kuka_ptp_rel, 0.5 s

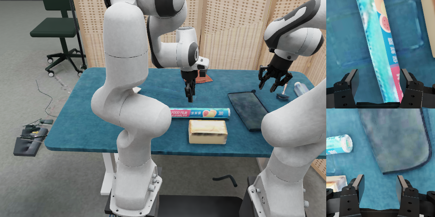R joints 21 -23 -27 -155 1 134 -46, 388 -252 216, 1 19 -98, -7 -98 -19, 40. L joints -20 3 -1 -147 -17 151 46, 421 66 119, -2 -14 -99, -99 15 -1, 51. Camera -572 82 821, 78 9 -62, 12 -99 0

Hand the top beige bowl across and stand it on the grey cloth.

R: PTP_REL {A1 2.74, A2 1.75, A3 19.52, A4 -0.95, A5 5.52, A6 8.68, A7 43.03}
R: GRIP(39.9)
L: PTP_REL {A1 6.77, A2 0.29, A3 5.90, A4 4.93, A5 17.61, A6 -11.76, A7 30.60}
L: GRIP(29.5)
